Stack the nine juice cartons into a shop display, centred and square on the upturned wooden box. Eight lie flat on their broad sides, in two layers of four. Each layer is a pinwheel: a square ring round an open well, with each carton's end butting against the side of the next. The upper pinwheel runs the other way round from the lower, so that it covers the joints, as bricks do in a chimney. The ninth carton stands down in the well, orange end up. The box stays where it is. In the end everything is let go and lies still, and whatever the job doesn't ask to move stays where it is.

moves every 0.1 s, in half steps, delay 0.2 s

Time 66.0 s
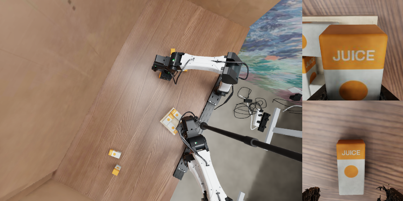C586 R527724312490599503525499597061 L550713224496599515569514429036

R499508498498498500500 L506512501495502497490
R499516494499498498500 L509524504489504495490
R500528492497498493500 L507536504483504494490
R500534492497498493500 L506544501479504493490
R499536496497498493500 L502540500481500493490
R496532499497498493500 L500538502485498494490
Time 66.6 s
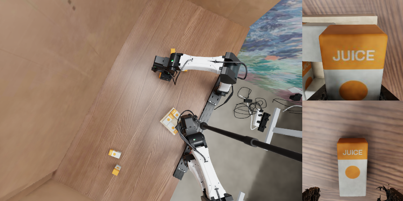C586 R528726311493600502524500597061 L550717225497599510569509428036

R496534499 L500530502489498495490
R492530500499498498500 L500526500491498496490
R492518500 L500520498491498496490
R494516501498498500500 L500516498493498496490
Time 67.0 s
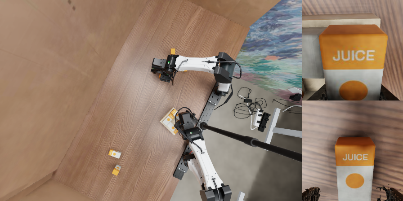C586 R529733310499600500524500597061 L550722225499600503569503428036

R491516502500498500500 L500512500495498497490
R492516500 L500510500
R491516502500500500500 L498512500495498497490
R491514502 L498512500495498497490
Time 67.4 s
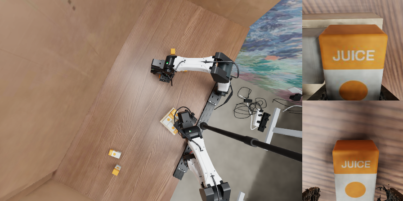C586 R529736310501600500523500597061 L549723225499600502570502428036

R491514502 L500510500495498497490
R491510502500500502500 L500508500
R493504503 L500508500
R493504503 L500508500
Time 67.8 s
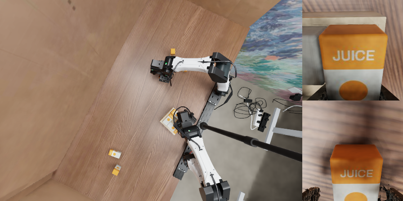C586 R529738310502600499523500597061 L549724225499600501570501429036

R491502502 L502506500
R491500502 L502504500
R491500502
R491500502
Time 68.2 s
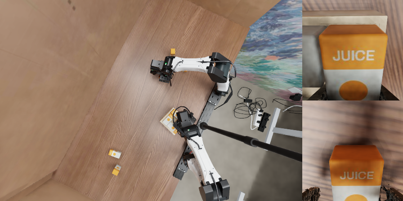C586 R529739310502600499523500597061 L549725225500600499570500429036

R491500502
R493498503
R496498501
R496496501 L501498504
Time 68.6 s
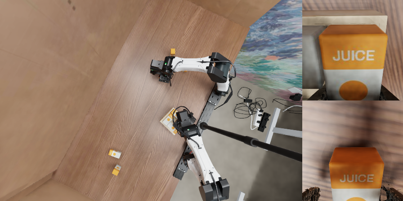C586 R529739310502600499523500597061 L549725225500600499570499429036

R496496501 L501498504
R496496501 L501498504
R496496501 L501498504
R496496501
R496496501 L501498504
R497496503
R496496501
R496496501
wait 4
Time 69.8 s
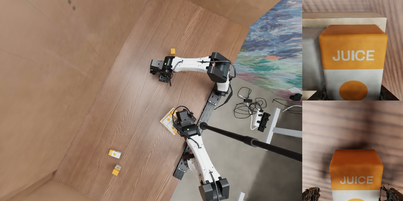C586 R528739310501600500523500597061 L549725225501600499570498429036

R500500500500500500467 L498498500502500500526
R500500500500500500467 L498498500502500500526
R500500500500500500485 L498498500500500500515
R502500500500500498493
R502500500500500498493
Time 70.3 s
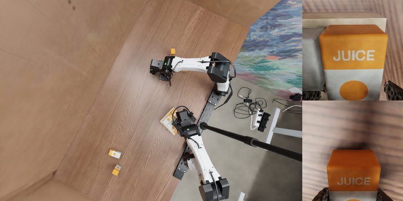C586 R528739310501600500523500597036 L549725225501600499570498429061

R502502500500500500493
R496482501501500504490 L497486503507500504500
R491462502504500511490 L496474507513500505500
R487450503505500514490 L496464509519500507500
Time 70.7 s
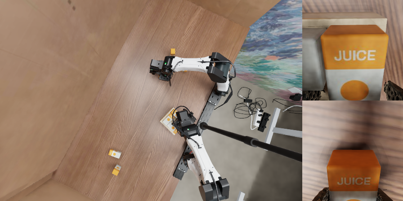C586 R528738310500600500523500597036 L549725225501600499570499429061

R486440505504500517490 L496460509521500507500
R482426498504496517504 L496456509523500507500
R481420492505494515500 L496450509525500508500
R496436481504490509490 L483440504523488505500
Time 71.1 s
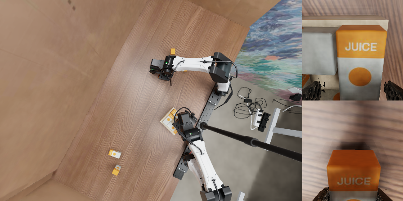C586 R527735311497600501523500597036 L549720227498600509570507429061

R512454468503486505490 L469432501522478503500
R516462465501484504504 L461460481515464499500
R518464465501484504500 L462492462510456494500
R522468466500484502490 L462506454508452492500
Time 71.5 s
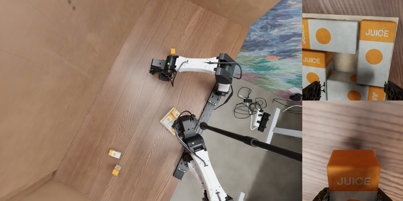C586 R525729308494600501519500598036 L545710228494598521574519436061

R521468464500484502490 L464512451509450490500
R521470462500484502504 L465512455511450490500
R521470462500484502500 L464512459512448491500
R521470462500484502490 L466514461511448488500
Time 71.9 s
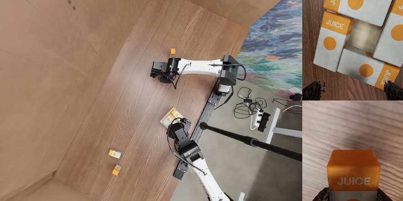C586 R526725303493600501510499600036 L535707221488596527590522461061

R521470462500484502490 L466516461511448488500
R523472462500484502490 L466516461513450489500
R523472462500484502490 L466516461513450489500
R523472462500484502504 L466516461513450489500
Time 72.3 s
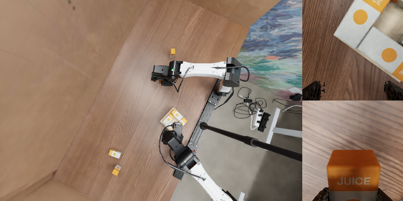C586 R527722299492600501503499600036 L528707216483594530597522486061

R523474462500484502500 L467516464513450487500
R524474460500484502490 L467526464512450484500
R523474462500484502490 L469536464510450482500
R523474462500484502490 L469536464511448480500
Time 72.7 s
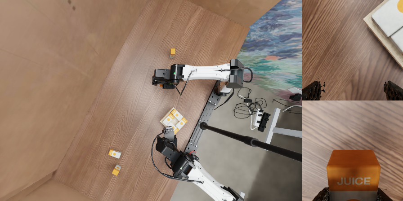C586 R528718294491600501494499600036 L520707211477592532597520514061

R525476463500484502490 L469534464513448480500
R523474462500484502504 L469528464514448483500
R523474462500484502500 L471528465514448485500
R511462463500484508490 L471528466514448485500
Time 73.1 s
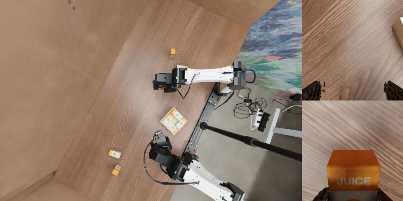C586 R529716289490600501486498599036 L511708205472590532590514540061

R496448464499484514490 L469528466516446483500
R498450465499486512490 L460514468517448488500
R498452467499486512490 L451498474520450494500
R500460473498490510504 L460492485515462497500
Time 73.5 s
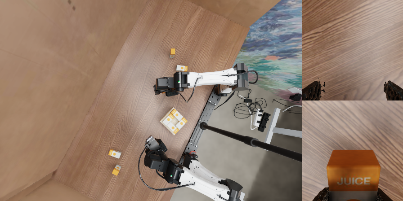C586 R530712283489599500477498597036 L502709199465588531574506566061

R504462472498488510500 L471508477507460497500
R505460468498488510490 L476530463500454498500
R507456461498484510490 L470534454496444499500
R507456461498484510490 L472540446492440498500
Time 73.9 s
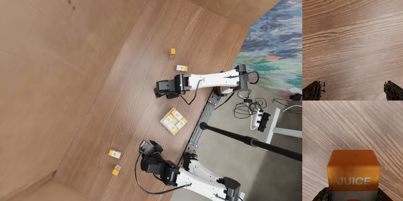C586 R530710279489599499472497596036 L497708197459586530563503578061

R507456463498484510490 L470538452492440500500
R507458463498484510490 L469536458493440503500
R507458463498486510490 L460520460495442505500
R509458463498486510490 L451504462496444509500
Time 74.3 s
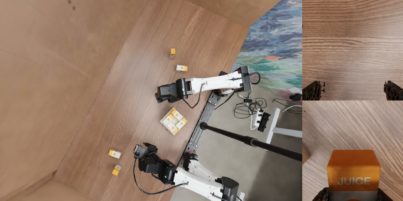C586 R531708274488599499464497593036 L489709192448583518541506591061

R506462473498490510490 L460496468496456509500
R507462471498488510490 L454490469497454514500
R507462469498488510490 L451494466496450516500
R509460463498486510490 L450502459497444514500
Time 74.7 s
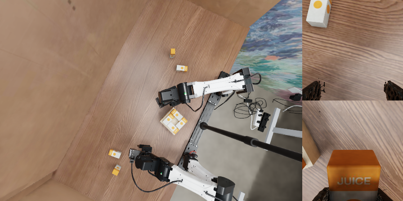C586 R532706269487599498458497591036 L481709187441581503515508598061

R509460463498484510490 L451504456495440513500
R509460463498484510490 L451502456496438516500
R511460463498484510490 L449500455496436518500
R511466463498484508490 L450500451496436518500
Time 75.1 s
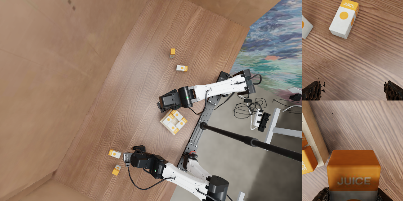C586 R533704264487599497452496587036 L473711183438578488493509599061

R511472463499486506490 L451500447493436519500
R509480463499486504490 L456500442494436517500
R509488463500486502490 L459502437492434517500
R509490463500484502490 L460504441492434517500
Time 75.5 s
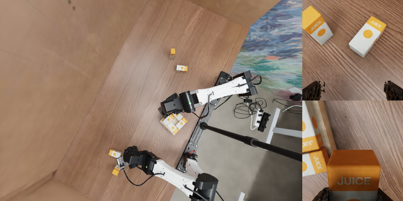C586 R534702258487599496445496583036 L465712178439574470465509593061

R509490463500484502490 L461504439492434517500
R509490461500484502490 L460504441492434519500
R509492461500486500490 L460502443491434522500
R506496464502488500490 L461502446491440522500
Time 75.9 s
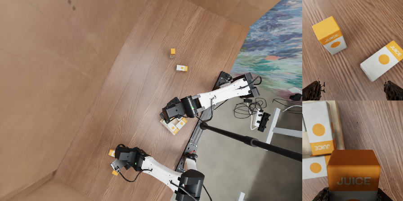C586 R535701253486599495438495578036 L457714172447571453440509580061

R503500468501490502490 L465502449491448520500
R502500476501492502490 L476498455490460516500
R504508484502494500490 L492506465491472510500
R504514491502496499490 L506514475491482504500
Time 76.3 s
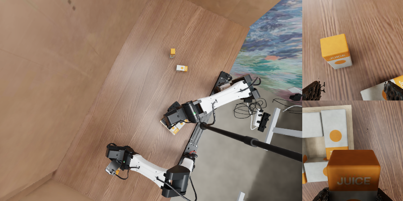C586 R536700246486599494433495574036 L449715166458566438420505560061

R506520493503498497504 L511520478492488500500
R510524494503498495500 L513524478490492498500
R511528496503498495490 L515526479491492496500
R515530497504498493490 L521532480491494494500
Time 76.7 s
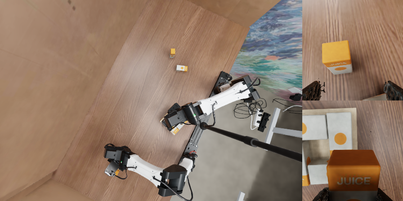C586 R536701245486599493432495573036 L448716164459565437417503556061

R518532500504498491490 L525538479492494492500
R518532500504498491490 L525538479490494489500
R516526500504498493490 L523532481490494489500
R515522499503498495490 L522528485492494492500
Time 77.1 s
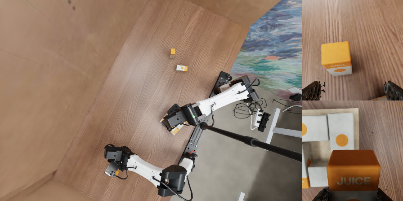C586 R536703245487599494431496572036 L448717164459565436417502556061

R514520501503498495490 L520526484492494492500
R514520501503500495490 L520524484491494494500
R514518501503500495490 L520524484491494494500
R514518501503500495490 L520520486491496494500
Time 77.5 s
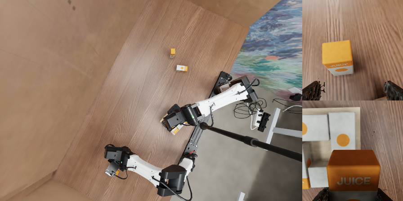C586 R537703244487599494431496572036 L448718163460565436417503556061

R510514502 L511510490495496497500
R505508503500500498504 L503502495
R501504502
R502502500500500498490
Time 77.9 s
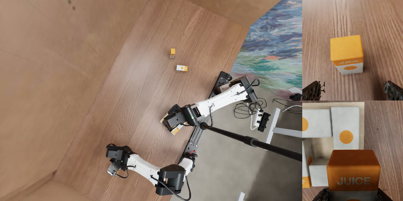C586 R538705245489599495430496572036 L451721162463565433416507554061

R500500500
hold
hold
hold
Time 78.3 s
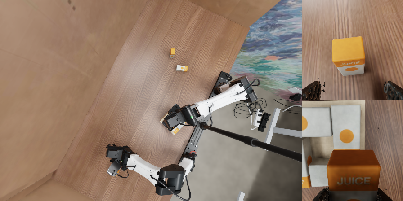C586 R538706245490599495430497572036 L451721161463564433416507553061

hold
R499510496503498497490 L496508491500498500500
R500524492505498495490 L494514482500496502500
R498534489506498493490 L490522471499492504500
R500536490506498491490 L487524468499492504500
R497522495505498495490 L493516478500494502500
R495516497503500497504 L490514481501496504500
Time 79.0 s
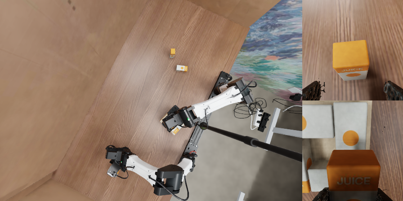C586 R539711244495600497429498571036 L450724158465564432414507551061

R493510496502500500490 L485508484500496508500
R492510498502500500493 L488512483501496506500
R492506498502500500493 L493512486
R493504496501500502493 L492508490499498504500
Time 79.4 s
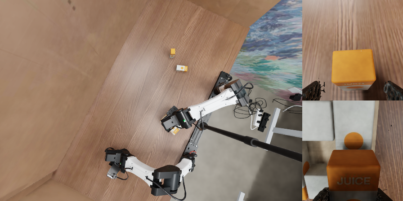C586 R540715243500600499429500570036 L448727154466563430412505547061

R493504496 L492506490
R493502496501500502490 L492508490501498504500
R494504499 L496508489
R494504499 L496510491500498502500
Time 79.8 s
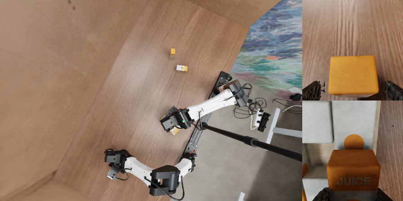C586 R539716243500600500429500570036 L447728153466563430411503546061

R494502499 L494508492
R492500498 L495506495
R494500499 L497502497
R494500499
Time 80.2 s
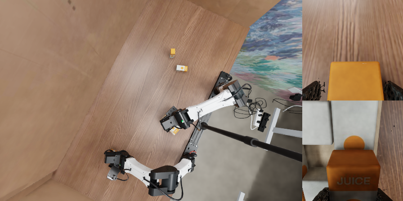C586 R539717243501600500429501570036 L447730151466563430411503545061

R494500499
R494500499
R494500499
R496498499
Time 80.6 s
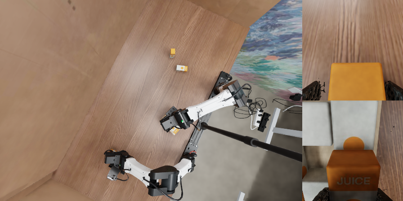C586 R539717243500600500429500570036 L447730151466562430411502545061

hold
hold
hold
hold
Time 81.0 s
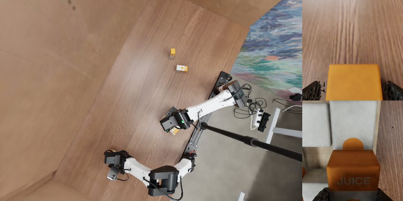C586 R539717243500600501429499570036 L446729151466562430411501545061

hold
hold
hold
hold
hold
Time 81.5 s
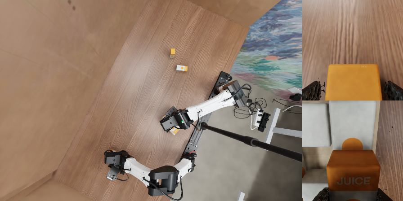C586 R539717243500600501429499570036 L446729151466562430411502545061

hold
hold
hold
R502500500500500498526 L502502500500500500467
R502500500500500498526 L500502500500500500467
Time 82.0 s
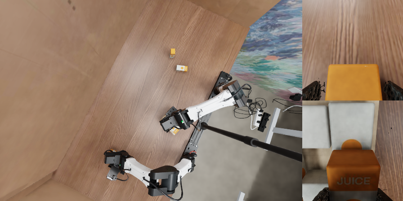C586 R538717243499600501429499570036 L446729151466562430411502545061

R502502500500500498515 L500500500500500500485
L500500500500500500492
L500500500500500500492
L500500500500500500492
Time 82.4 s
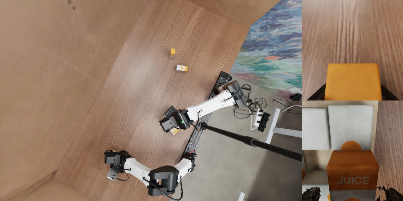C586 R538717243499600501429499570060 L446730151466562430411502545036

R500482500497500505500 L496476501501500506490
R498464500493500511500 L492454500501500513490
R500454500493500513500 L489444502503500515490
R500442500492500517500 L489432502502500517490
R500434500490500518500 L509426523509502512490
R502430500489500520500 L529424544515506508490
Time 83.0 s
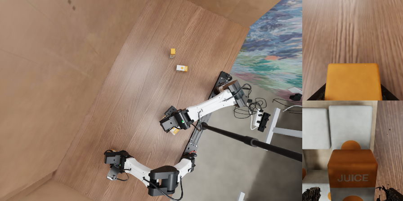C586 R538715243498600500429498570060 L446729151465562430411501545036

R504444501492500517500 L526436545515506508490
R508448527496506509500 L529446552523508507490
R512454552499512504500 L542456557528508503490
R510460564497518505500 L556456560535510500490
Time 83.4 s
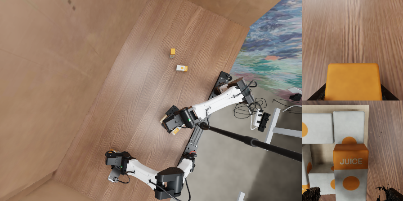C586 R538708243491599496429496571060 L451722153466565432411502546036

R500464570495522511500 L553452564539510501490
R510478570496522509500 L554454566539510499490
R518492570499522506500 L556460569539510499490
R522500573499522504500 L558466569540510497490
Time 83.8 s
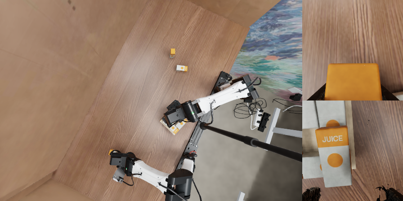C586 R538703251489599496435495576060 L461718159469575442414503550036

R520502572499522504500 L560468570540508497490
R520502572499522504500 L560468570540508495490
R522502571501522504500 L564468570542508496490
R522504571501522504500 L564470570542510496490
